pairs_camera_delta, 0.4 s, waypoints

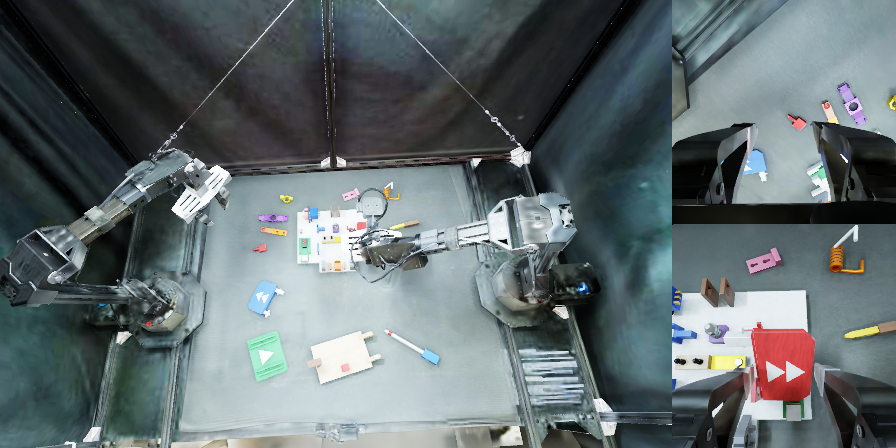R 84 35 1054, -3 -16 99, 100 -3 3, 52. L -304 -25 979, 2 43 90, 58 -74 34, 45. Camera 1036, -2 -43 -90

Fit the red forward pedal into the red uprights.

R: position x=-5 y=-8 z=+1 rotation rx=-10.1 ry=-0.3 rz=+1.2 grip=-7 | L: position x=+0 y=+0 z=+0 rotation rx=+0.0 ry=+0.1 rz=+0.1 grip=+1
